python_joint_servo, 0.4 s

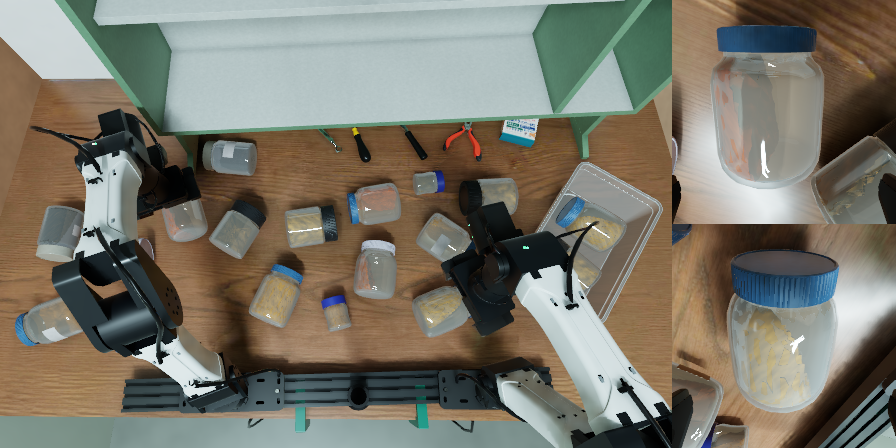R joints 14 70 50 -73 -8 78, 158 -190 134, -7 12 -99, -91 -41 1, 92. L joints 19 110 89 -63 1 -1, 363 377 135, 12 2 -99, 35 -94 2, 92. Camera 22 34 916, 35 1 -94, -1 -100 -2
right.servo_j([0.240, 1.218, 0.879, -1.282, -0.133, 1.370])
right.gripper.move(0.092)
left.servo_j([0.328, 1.916, 1.552, -1.101, 0.020, -0.010])
left.gripper.move(0.092)

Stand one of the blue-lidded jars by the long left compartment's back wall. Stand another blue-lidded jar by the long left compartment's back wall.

right.servo_j([0.234, 1.238, 0.857, -1.241, -0.174, 1.409])
left.servo_j([0.336, 1.943, 1.548, -1.059, 0.005, 0.003])
